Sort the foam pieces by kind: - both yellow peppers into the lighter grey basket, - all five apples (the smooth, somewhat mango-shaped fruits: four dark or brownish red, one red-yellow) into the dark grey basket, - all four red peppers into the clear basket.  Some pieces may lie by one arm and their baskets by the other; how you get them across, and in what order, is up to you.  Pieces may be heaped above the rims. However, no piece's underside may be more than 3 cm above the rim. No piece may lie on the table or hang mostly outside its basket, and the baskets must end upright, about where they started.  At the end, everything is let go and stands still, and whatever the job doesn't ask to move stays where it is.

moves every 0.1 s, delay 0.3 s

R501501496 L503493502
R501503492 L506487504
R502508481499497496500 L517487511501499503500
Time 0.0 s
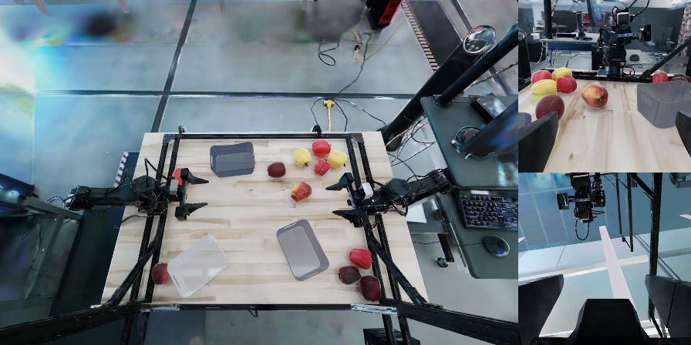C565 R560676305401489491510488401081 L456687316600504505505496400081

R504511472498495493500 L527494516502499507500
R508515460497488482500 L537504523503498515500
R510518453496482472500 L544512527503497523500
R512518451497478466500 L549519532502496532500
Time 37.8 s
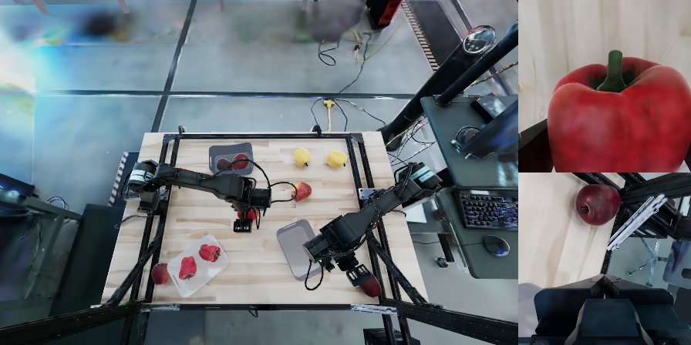C565 R574698251536578448526438426000 L490707304513599499497499400071

hold
R505503499501501500540 L494498493
R511506497502501500540 L488497485
R520510495506504501540 L476494471500503500490
R526512494511507502540 L468492460500506501490
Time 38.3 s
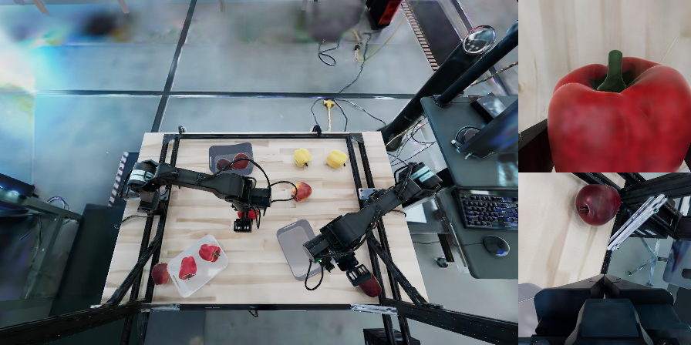C565 R574698251536578448526439426009 L490707303513599499496500400071

R529514493512512504538 L461490453500510501490
R528513493511516506524 L458491451500513502490
R528513493506518506508 L458489449500514501490
R528513493503519505500 L458490450500513501490
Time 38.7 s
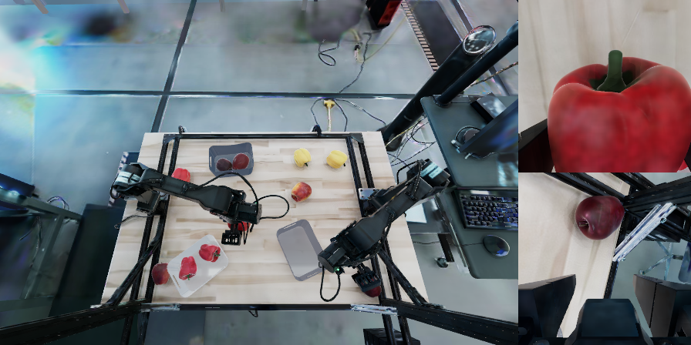C565 R584703249529585456521449416072 L478704288513599498489500401071

R526513493500516503500 L458493449500513501490
R525511493498512503500 L458497450501513502490
R517507496499506501500 L463510456501511501490
R511504497 L468520462500508500490
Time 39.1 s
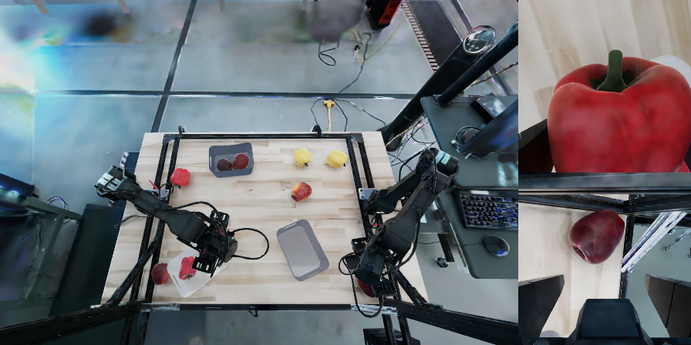C565 R596708246512589457502456410080 L462700267511599496469499405071

R505502499 L482531478500504500490
R502501499 L492535490
L499531498
L499524499
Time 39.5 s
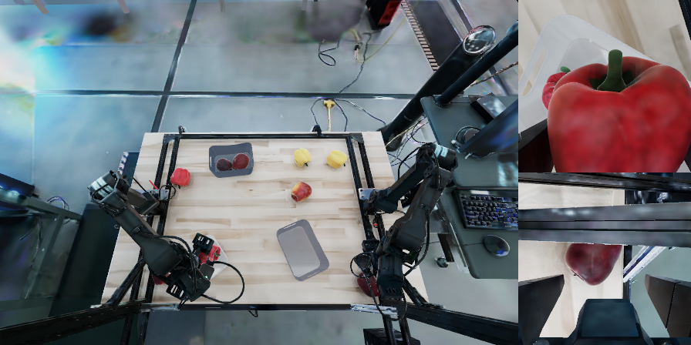C565 R601710245509589455499455411080 L449708252510599495459500409071

L500518500
L500516501
L500509500
L499504501
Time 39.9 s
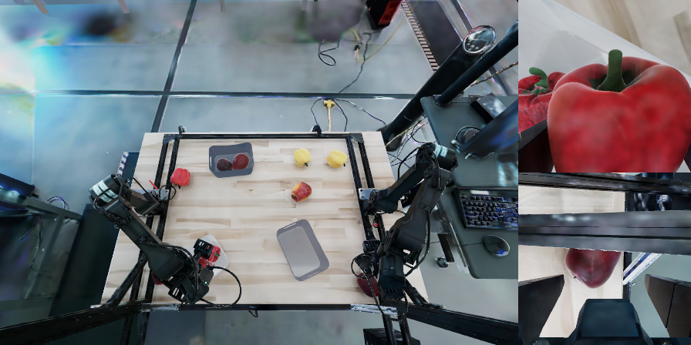C565 R601710245509589455499455411080 L449716252510599495458500409071

L499502500
L498502501
L498501501
L498502501
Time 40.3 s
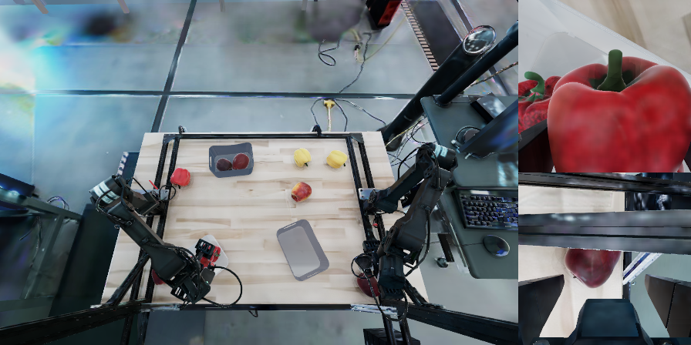C565 R601710245509589455499455411080 L449719252511599496458500409071

L499502501
hold
R496497499500495501500 L499501501500500501514
R492495499500490503500 L499501500500500501510
R491495499500480505500 L499492501500500501509
R492497499501472505500 L499483501
R491497497500465505500 L498467506501498500500
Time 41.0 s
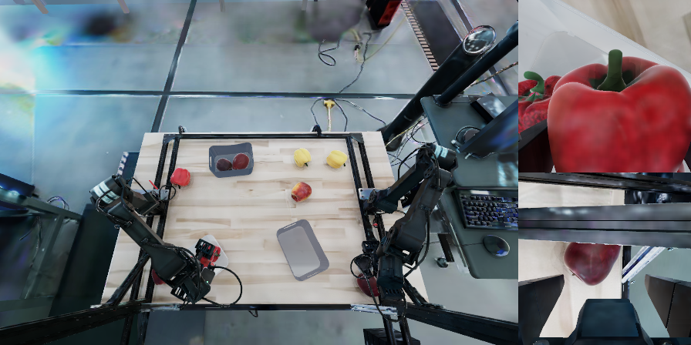C565 R599709244510589456508455411080 L449718252510599495458500409079

R492499498499463505500 L497456511501496500500
R494502497496461505500 L497463532502488500500
R497505496494460504500 L495476551504480501500
R499508496492459503500 L494494562507468502500
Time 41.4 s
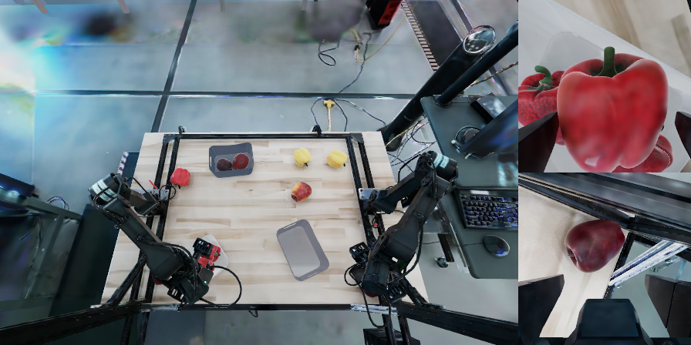C565 R596708243522590462546456423080 L448707254510599496460500408080

R501508497490459502500 L492504565509460502500
R504509497487460501500 L486510566509456503500
R504509497484461500500 L482510565509455504500
R505509498482463500500 L478509563509455504500
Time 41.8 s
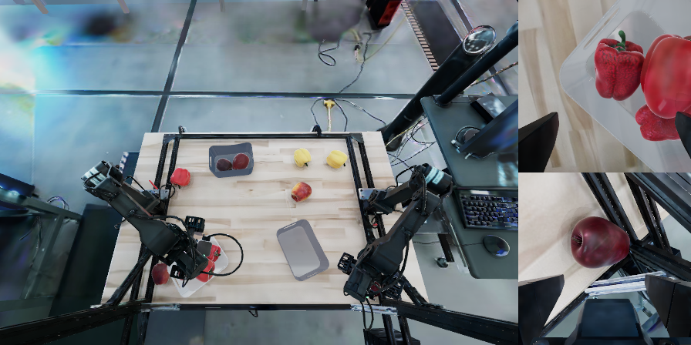C565 R595711241538587470581453465080 L446702276508599508500508400080

R505509498480464500500 L476509562509455504500
R506510498479466499500 L472508562509456505500
R505510497477468499500 L470508562509456506500
R508514496481476499500 L469508561509458507500
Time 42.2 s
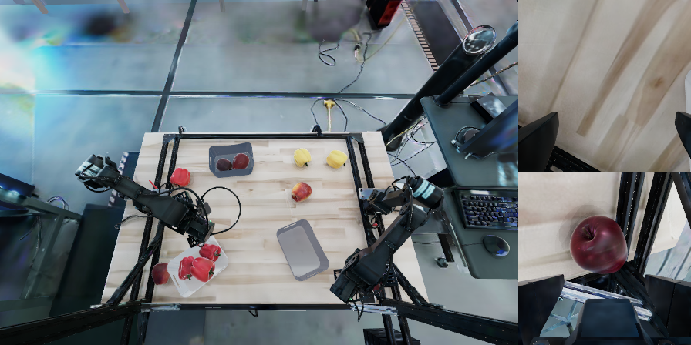C565 R597715240555579473583452529080 L437705304491597523563523426080

R510518496486483499500 L468508561508459507500
R512520496494492499500 L469507558506470506500
R511520496 L470507555504480504500
R509516497 L477505540502490502500
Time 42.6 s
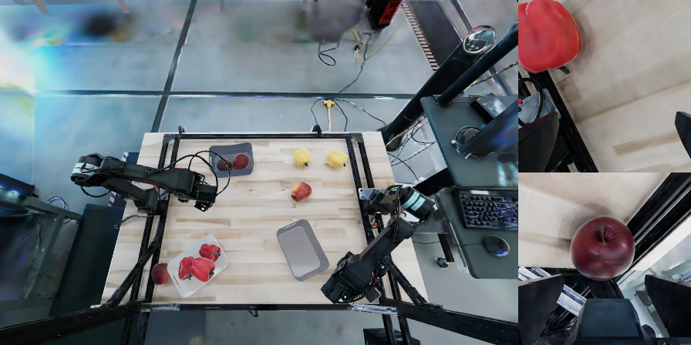C565 R600721239565572474568461562080 L425708329469592523590536475080

R507513498 L485504528501496501500
R505508499500500500460 L494502512
R503505499500500500460 L497501504
R502503500500500499460
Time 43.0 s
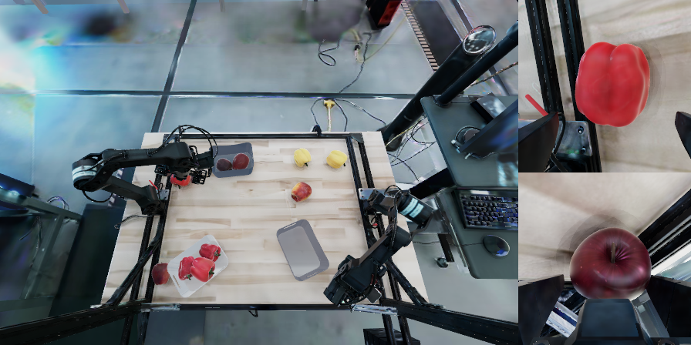C565 R603726237565572474567462564080 L418710343464591520591539488080

R501501501501501499460
R500500501500501499460
R501501501500500500460
hold
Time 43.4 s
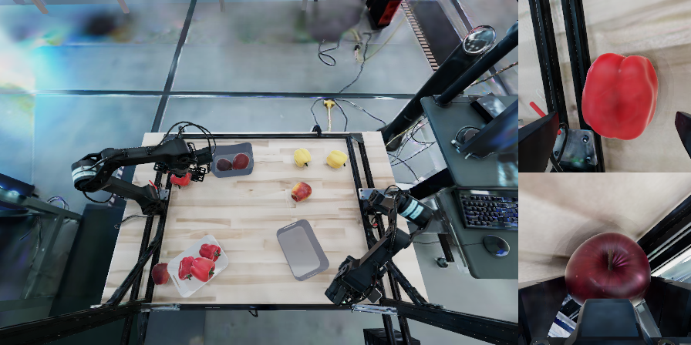C565 R604728237565571474567462564069 L417710344464591520591539488080

hold
hold
hold
R498489502 L498506500500502500500
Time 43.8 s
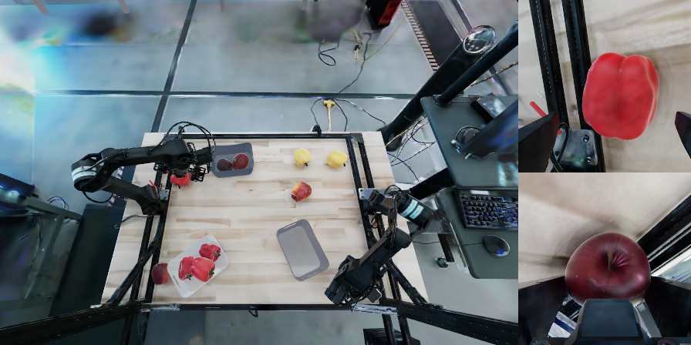C565 R604728237565571474567462563069 L417710344464591520591539488080

R496478502 L496512500500504500500
R486458506501504501490 L495521501500508500500
R478445511503507502490 L494527502500512500500
R464445518504515503490 L493524503500508499500
R455453524505520504490 L494519503
R443469529507529506490 L494516503
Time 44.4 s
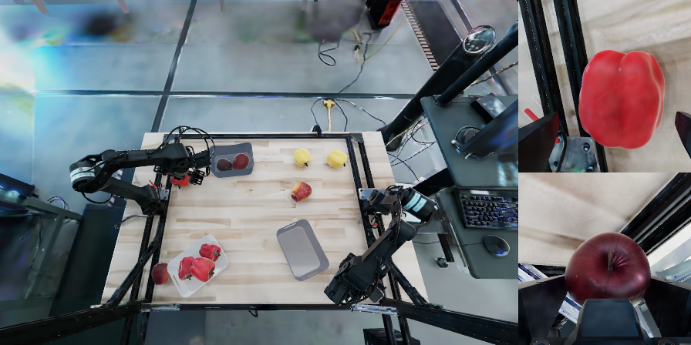C565 R599713239562573472571462560069 L415718344465591523589540479080

R438480531508535507490 L495516504
R436491533507540506490 L495513504
R433496534505541506490 L496510503
R434499535504543504490 L497507502501500501460
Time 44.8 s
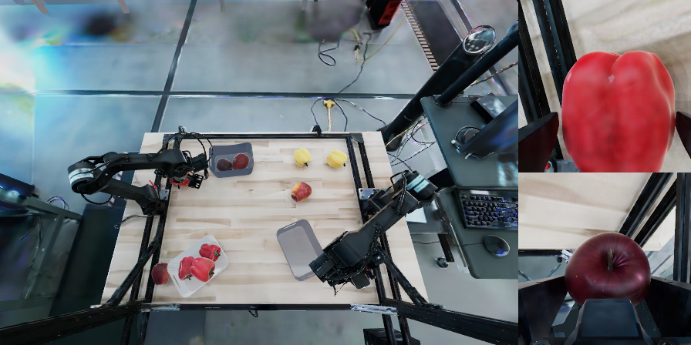C565 R577699250544580459590464526069 L412725345467591524589539477080

R434499534503543504490 L499505501501500501460
R433498534500544505490 L499503501500500500460
R433498535498545505490 L499501500500500500460
R433497535496545504490 L499501500500500500460
